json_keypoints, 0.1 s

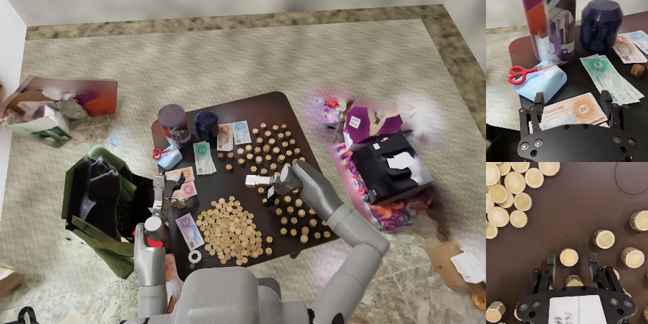R 473 -153 46, 7 33 -94, 98 -19 1, 41. L 573 229 110, 96 -13 -24, -14 -99 0, 70. Camera 18 -40 1238, 47 -2 -88, -5 -100 -1
{"right": {"points": [464.9, -192.8, 158.8, 443.3, -147.0, 45.8, 503.3, -158.6, 46.2]}, "left": {"points": [457.4, 244.9, 139.7, 566.6, 184.5, 110.6, 578.8, 273.5, 110.3]}}

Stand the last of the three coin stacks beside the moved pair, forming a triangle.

{"right": {"points": [464.1, -192.6, 138.6, 441.3, -146.8, 25.7, 502.2, -158.4, 25.8]}}
